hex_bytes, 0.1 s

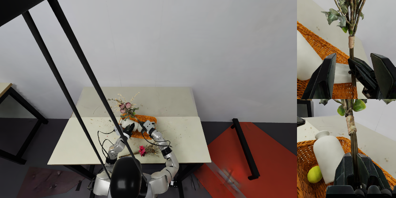R -35 846 487, -72 16 68, 66 -17 73, 7. L -98 805 445, 33 14 93, 67 -73 -12, 43. Camera 1014, 2 76 64, 100 -2 0

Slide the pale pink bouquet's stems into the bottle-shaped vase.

8027E881780182A7C1FFF800800800800800800779
